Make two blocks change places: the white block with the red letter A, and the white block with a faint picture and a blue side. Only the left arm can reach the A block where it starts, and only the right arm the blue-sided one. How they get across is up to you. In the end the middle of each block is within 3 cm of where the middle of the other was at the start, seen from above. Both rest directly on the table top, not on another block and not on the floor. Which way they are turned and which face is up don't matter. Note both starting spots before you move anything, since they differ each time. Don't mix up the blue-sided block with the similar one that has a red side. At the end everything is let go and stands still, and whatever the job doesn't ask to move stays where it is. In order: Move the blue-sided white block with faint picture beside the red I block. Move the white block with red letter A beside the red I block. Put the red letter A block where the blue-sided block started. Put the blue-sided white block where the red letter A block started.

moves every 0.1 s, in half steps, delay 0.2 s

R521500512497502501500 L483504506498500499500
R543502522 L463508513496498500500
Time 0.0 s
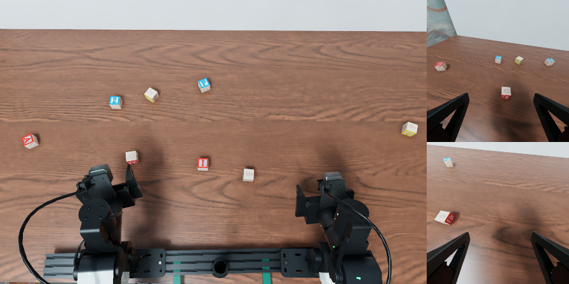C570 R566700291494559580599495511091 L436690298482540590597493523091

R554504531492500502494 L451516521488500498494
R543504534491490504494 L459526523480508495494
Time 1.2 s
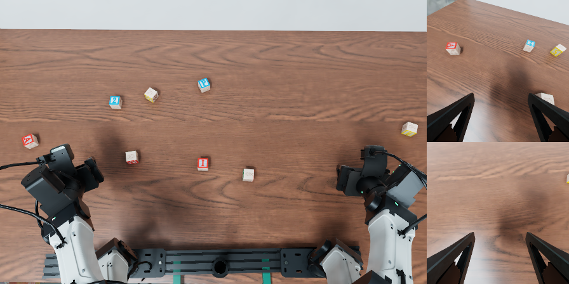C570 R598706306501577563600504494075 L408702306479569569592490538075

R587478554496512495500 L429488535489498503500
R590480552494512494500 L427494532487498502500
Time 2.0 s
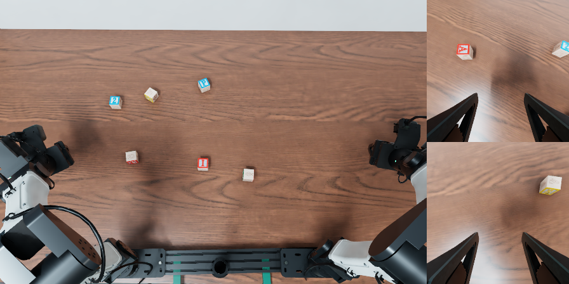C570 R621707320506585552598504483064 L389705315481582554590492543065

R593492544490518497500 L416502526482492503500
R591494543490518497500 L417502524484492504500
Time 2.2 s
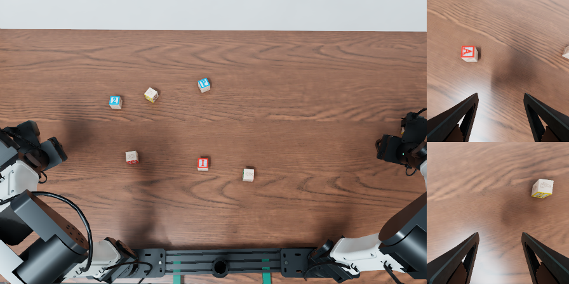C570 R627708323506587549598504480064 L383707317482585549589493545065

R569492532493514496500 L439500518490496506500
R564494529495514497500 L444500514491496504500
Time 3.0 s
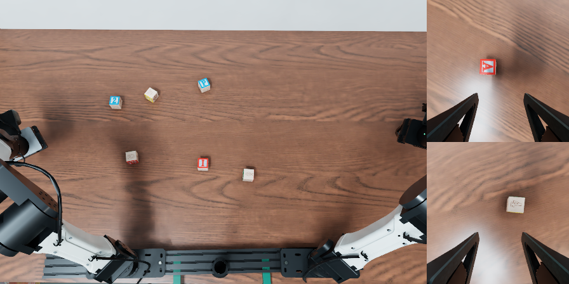C570 R642710331509592539596502472064 L370710322482591536587497550065

R538494515502508497500 L468498507498500503500
R535494515502506497500 L468500507
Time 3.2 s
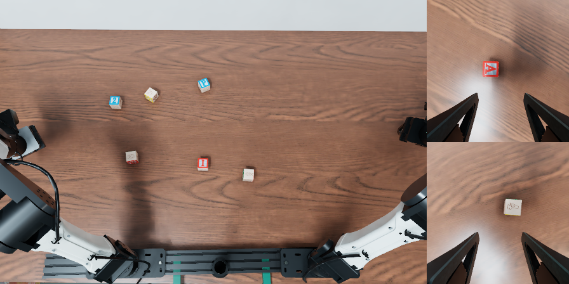C570 R644710332510592539596502471064 L368710322482591536587498550065

R535494515501506498500 L470500508
R535492515501506498500 L468500507498498503500
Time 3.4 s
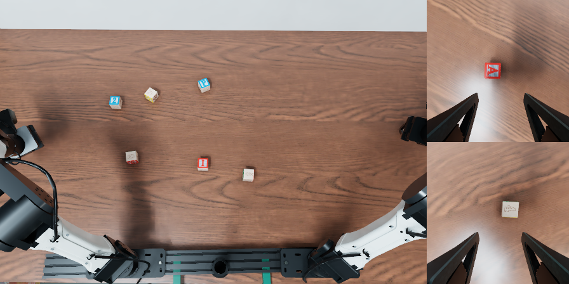C570 R645711333510592539596502471064 L367710323482592536587498550065

R533492514502506497500 L471498506
R526492510502506497500 L476496505
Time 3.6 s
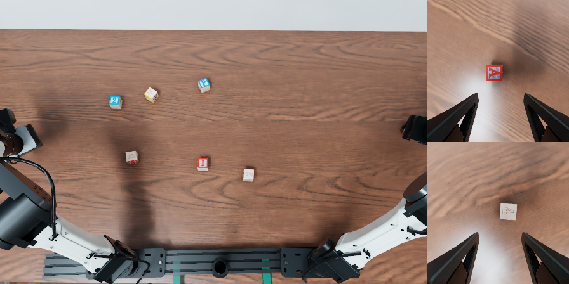C570 R647711333509592538595502470064 L366711323482592535587498550065

R523490508502506497500 L480496502
R521490507502506497500 L483496502
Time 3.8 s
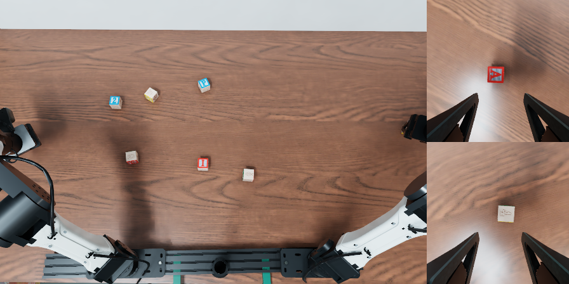C570 R647711334510592538595502470064 L365711323482592535586498550065

R521490507502504497500 L483496502
R519492506502504497500 L483496502
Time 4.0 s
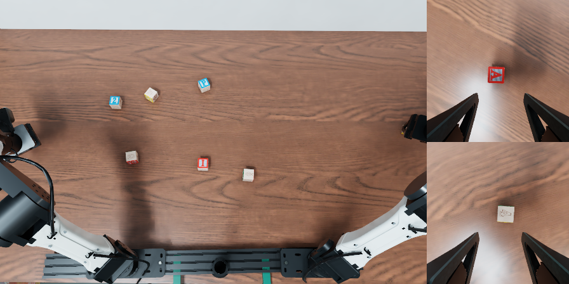C570 R648711334510592538595502470064 L365711323482592535586498550065

R516494504 L486498501
R510496503 L492500502
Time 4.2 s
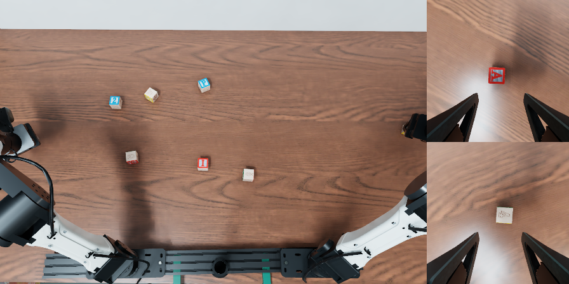C570 R649710335511592538595502469064 L364710324481592535586498551065

R505498503 L496500500
hold
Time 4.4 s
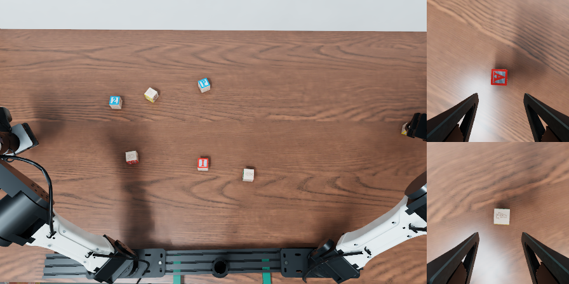C570 R650710335512592538595501468064 L363710324480592535586499551065

hold
hold
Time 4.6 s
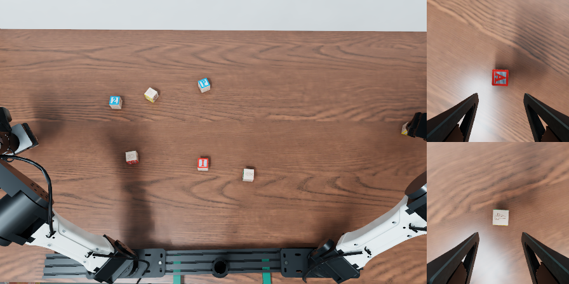C570 R650710335512592538595501468064 L363710324480592535586499551065

R506518513500506500500 L492520514500506500500
R510538527500512500500 L483540525499512502500
R512558532500510500500 L485560531500510500500
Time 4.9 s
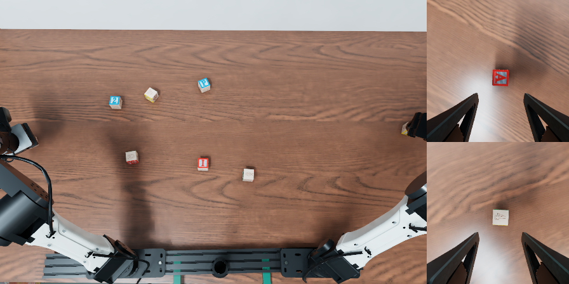C570 R650710335512591539595501468064 L362711324480592535586500550065

R505566531499506502500 L489566531500508500500
R498550529 L496548528
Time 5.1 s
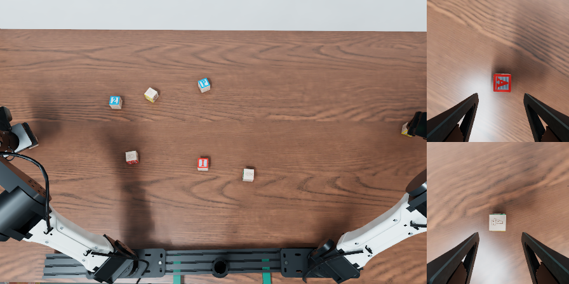C570 R653715337514591538593501464064 L360716326481592534588501548065

R495532525 L500530525
R495510520 L502510520504504500495
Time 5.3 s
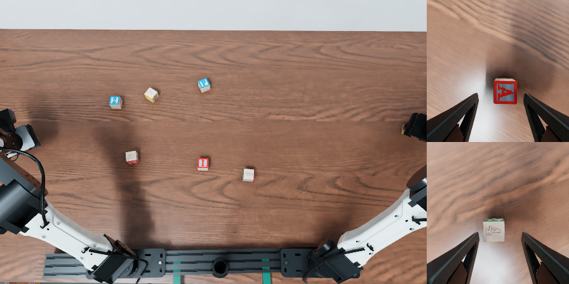C570 R654721338513592537593502462064 L359722327482592533588500548065

R495500518 L502500517504504500495
R492496514501498498490 L504498516504504500491
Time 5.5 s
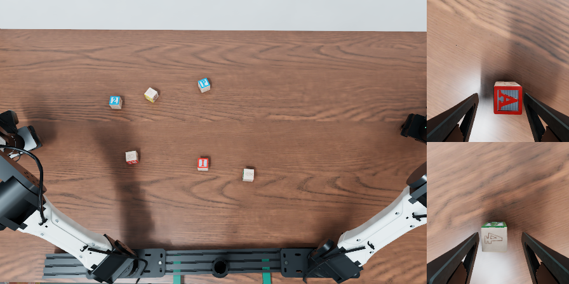C570 R654723339513592537592502462064 L358723327482592533588500548063

R490498513501498498490 L507500516504504500493
R490500513501496498489 L508502514503504499490
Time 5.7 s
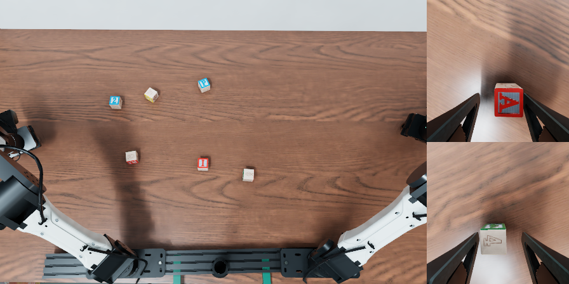C570 R654723339514592537592502462059 L358723328481592534588501547057

R490500513501496498493 L508502514503502499493
R492500509500496500491 L509504512503502499491
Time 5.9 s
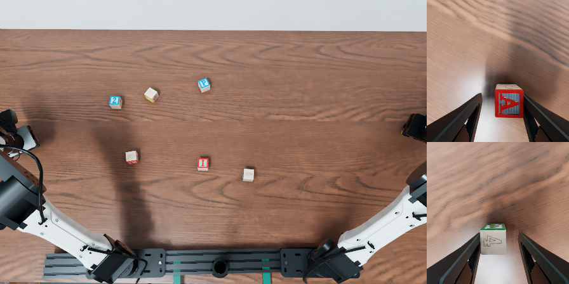C570 R654722340514592537592501462051 L358723328481592534588501547051

R494502506500498500494 L507502511503502499494
R499502502500500500460 L509502508501502498460
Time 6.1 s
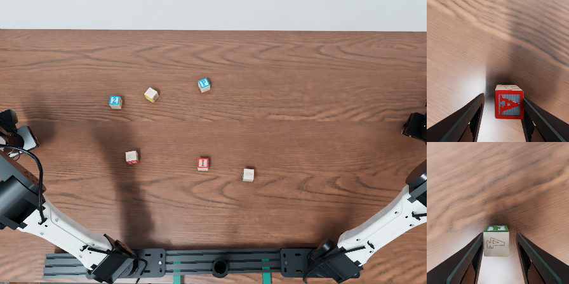C570 R653722341514592538593501463045 L358723328481592534588501547045

R500502500500500500460 L508504502501500498460
R498490499500500500470 L505492499499500497470
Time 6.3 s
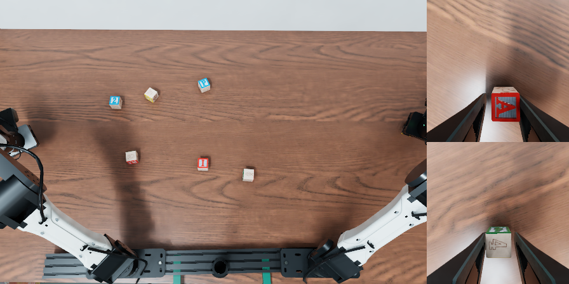C570 R653722341514591538593501463030 L358723329481592535589501546031

R498478499500500500470 L504480498499500497470
R498450499500500500470 L504452498499500497470
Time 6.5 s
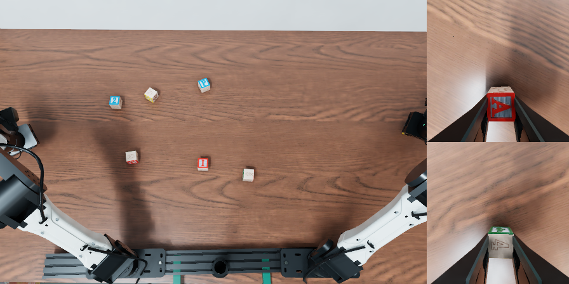C570 R653722341514591538593501463030 L358723330481592535589501546030

R499422502 L499422502
R498402508505500496490 L500404507506500506490
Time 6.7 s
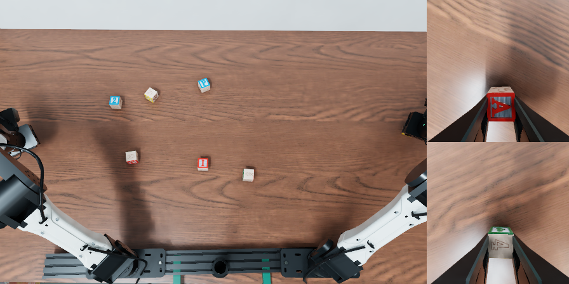C570 R652722340512593536593502463030 L360723328484593533589499546030

R494392510508500493490 L502390513508500509490
R496404511509500492490 L499402513510498510490
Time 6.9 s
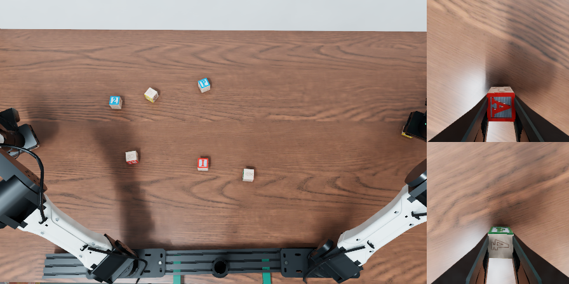C570 R651719340510594534593503463030 L361720328486594531589498546030

R501424510510500490490 L494424515509498512490
R504448505508502493490 L492446507508498509490
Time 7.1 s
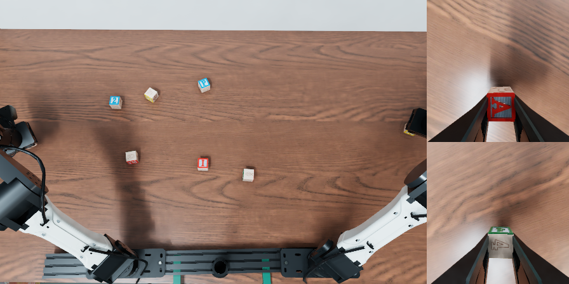C570 R651714341511593535593503463030 L362715329486594532589498545030

R504460500506502494490 L495458501505498507490
R503460502506502494490 L495458501505498507490
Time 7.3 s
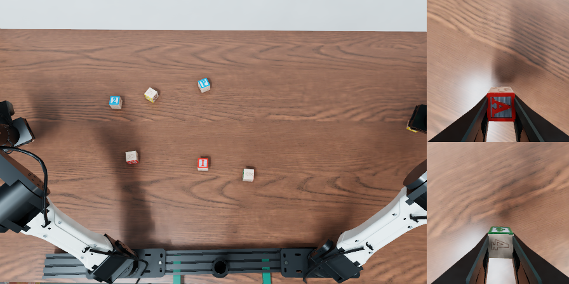C570 R651712341511593536593503464030 L361713329485593533589498545030

R502460501506502494490 L493458500505498507490
R502464501505500496490 L493462500506498506490
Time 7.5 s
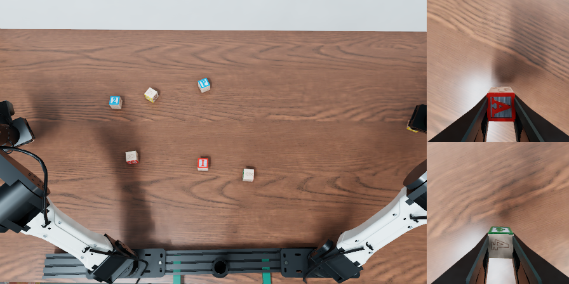C570 R651712341512593536593502463030 L361713329485593533589499545030

R500474500 L495474501504498505490
R498492499 L496488500
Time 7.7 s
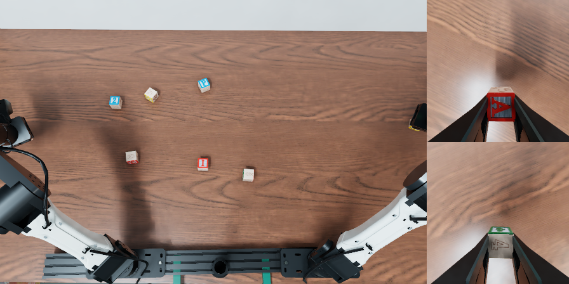C570 R651708341514592537593501463030 L361709330483592535589499545030

L497498498
hold
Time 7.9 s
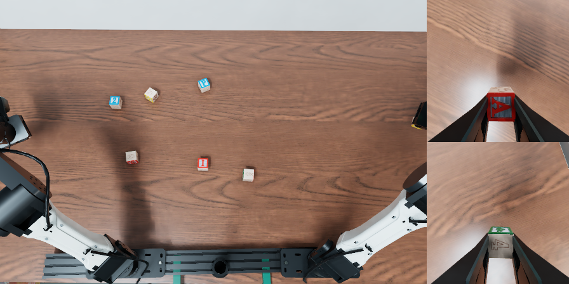C570 R651707341514592538593501463030 L361708330482592536589500546030

hold
R475500500 L524500491
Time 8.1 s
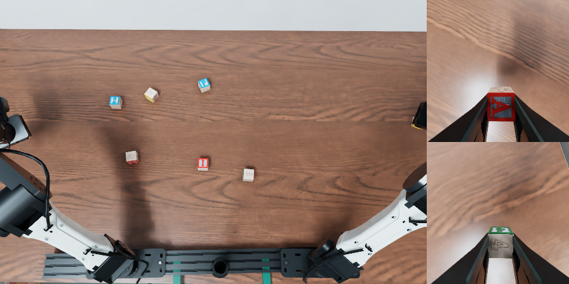C570 R651707341514592537593501463030 L361708330482592536589500546030

R450498499500496500490 L550498485500504500490
R421500497500492500490 L576502476498510499490
R409504494499488502490 L590508475498516499490
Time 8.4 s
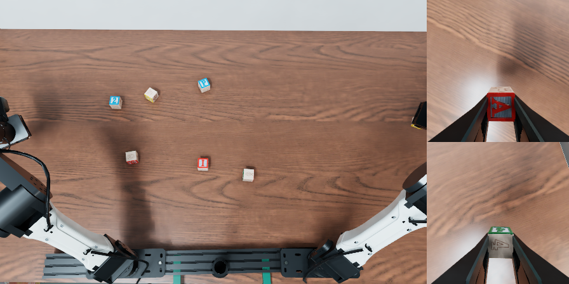C570 R649706341514591538593500464030 L363707329482591536589500546030

R407512489496484502490 L594516473497520498490
R408516487496482502490 L594518468497524498490
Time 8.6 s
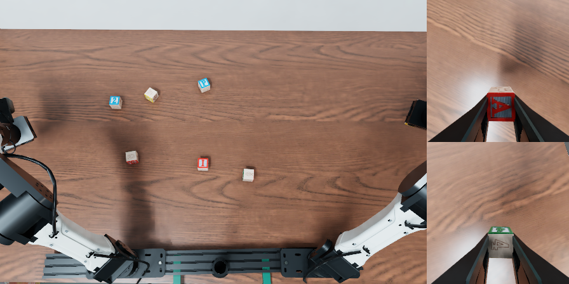C570 R641705342513591540595500468030 L369705327482591537590500543030

R410516488496480502490 L593518470497526498490
R410514488496478502490 L594516473497528498490
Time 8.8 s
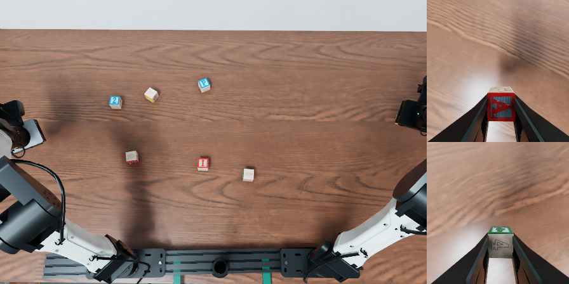C570 R634705342511591540596500472030 L377705325484591538592500539030

R410514488497478501490 L597516475498530496490
R408514487497476501490 L597518475499530497490
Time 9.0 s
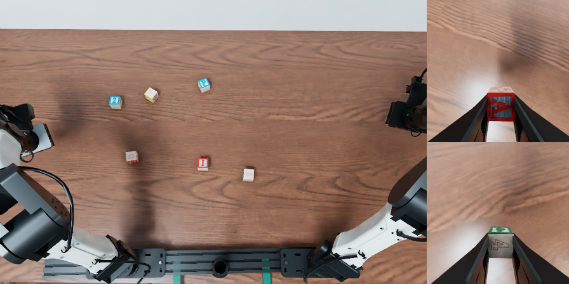C570 R627704342509591540597500477030 L383705323485591538594501534030

R407516486496476502490 L598518473499530497490
R408516487496476502490 L598518473498530496490
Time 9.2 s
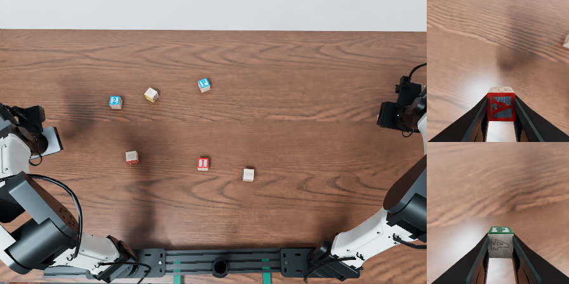C570 R620704341507591541599500483030 L390704321487591539596501528030

R408516487496476502490 L598520473499530495490
R408516487496476502490 L597520470497530494490
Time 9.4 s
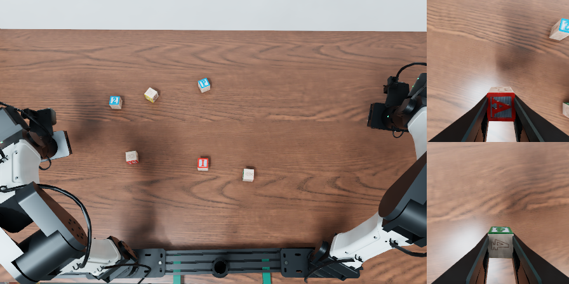C570 R613703341505591541599500489030 L397704319489591540598502522030

R408518487496476502490 L599522467496530495490
R408518487496476502490 L599522467496528495490
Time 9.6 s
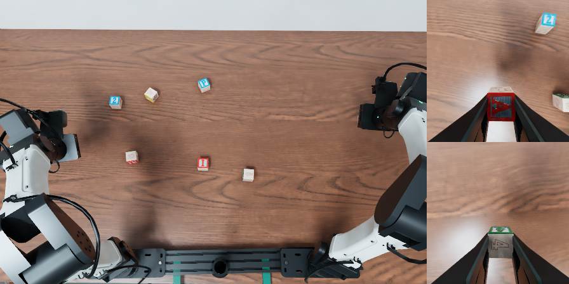C570 R605703341502591541600500495030 L404703317492591541599502515030

R409518485496478502490 L600524463494528494490
R410518483496478502490 L598526462492528493490
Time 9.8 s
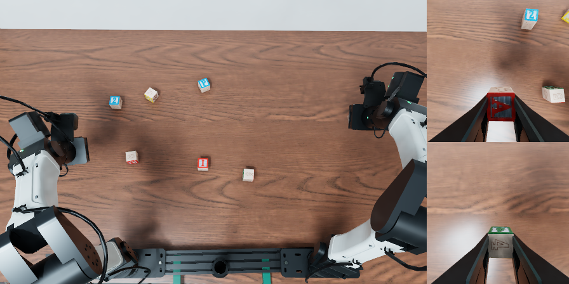C570 R598703341499591541600500502030 L412703316494590543600503508030

R412518484496478502490 L596526461492526493490
R412518484496480502490 L595526462494526494490
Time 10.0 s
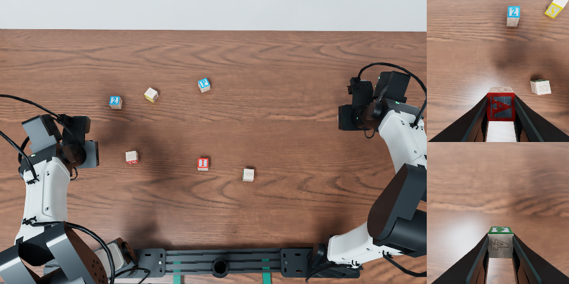C570 R590703341496591541600500509030 L419702314497590543600502501030

R413520483496480502490 L594524461494524494490
R413520483495482501490 L592526460491522495490
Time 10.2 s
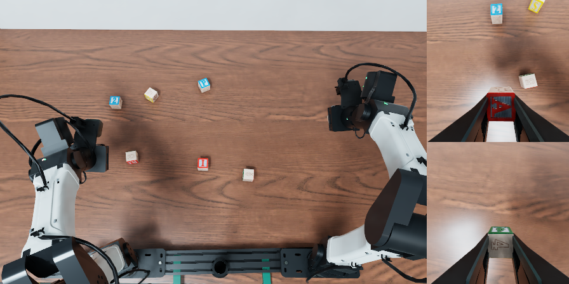C570 R583702341494591541599500516030 L426702312500590543600503493030

R416520482495482501490 L590526459490522494490
R418520483495482501490 L587528457489520496490
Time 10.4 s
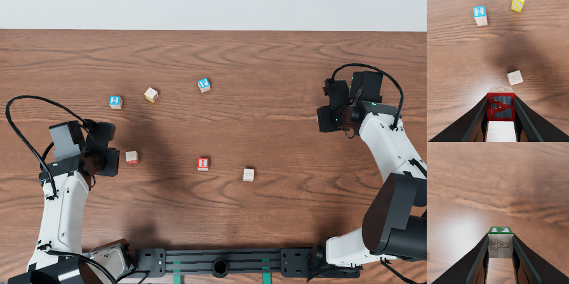C570 R575702341490591541597500523030 L434702310504590544599502485030

R419520481495484501490 L582528457489518499490
R420520482494484499490 L580528456489516499490
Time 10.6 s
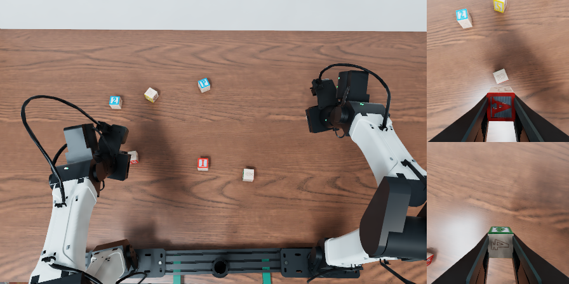C570 R567702341487591541596500529030 L442701308509590543598501478030

R420520482494484499490 L578530457488516500490
R422518483494484499490 L575530458488514500490
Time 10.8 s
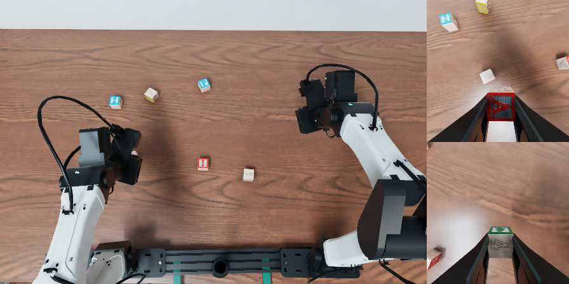C570 R560702340485591540594501535030 L450701306512590543596501471030

R423518486496482500490 L573530457489514503490
R421518489496482500490 L571530456489514503490
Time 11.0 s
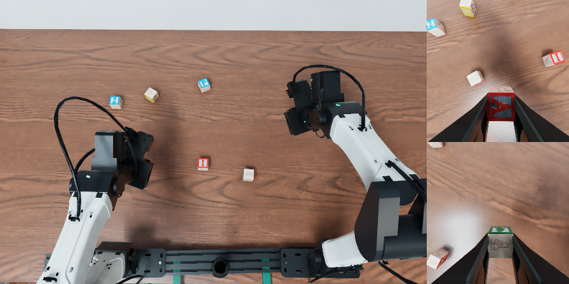C570 R553702339483591538591500540030 L457701304516590542593500464030

R421516494496482500490 L569530456489512503490
R419516497497484498490 L567530460488512505490
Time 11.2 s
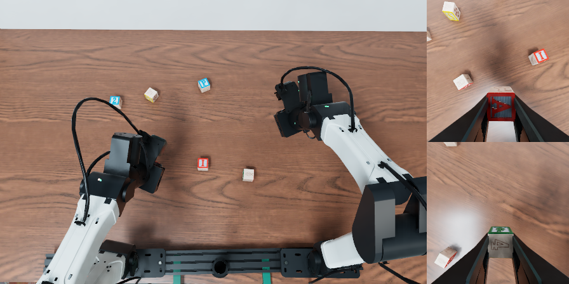C570 R546702338480591537589501546030 L465700301519589541591500458030

R419520500495484497490 L566530462490512506490
R420524498492484498490 L566528464492512507490
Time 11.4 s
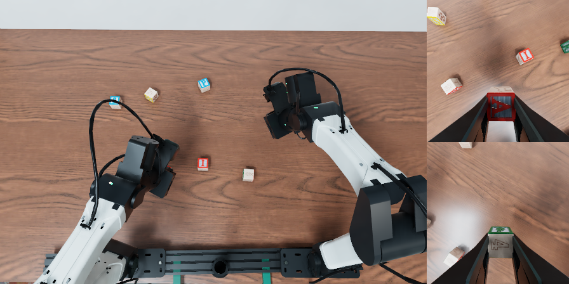C570 R538700338477590537586500552030 L472701299522590539588499452030

R422526499492484498490 L568528470492512507490
R421528497493482496490 L568524477494512506490
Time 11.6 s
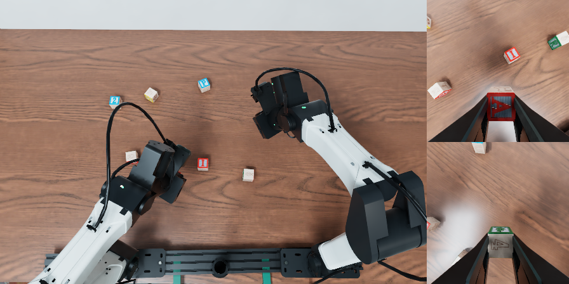C570 R531700337475590536582500557030 L478702295523590536585499447030

R420536496493482496490 L573524482497514505490
R421542497493482496490 L574526483500514504490
